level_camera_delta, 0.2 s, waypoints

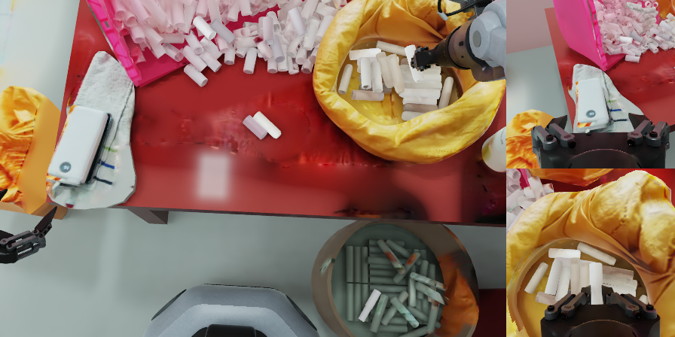R 319 815 432, -7 94 35, 98 1 19, 16. L -373 761 149, 25 57 78, 95 3 -32, 90. Camera 907, 0 97 26, 100 0 0

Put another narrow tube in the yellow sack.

R508526499499500499484
